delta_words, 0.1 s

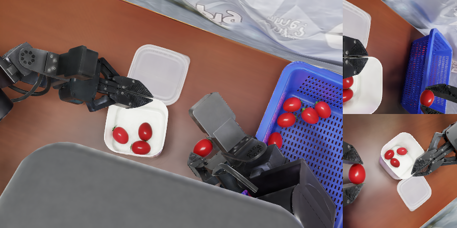R 59 918 87, -30 93 23, 76 8 65, 35. L -53 991 197, 80 58 -12, -14 -2 -99, 2. Camera 1081, 0 99 16, 100 0 0

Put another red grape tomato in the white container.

R left 26 down 3 away 13 cw 2 close 17 L right 0 close 2
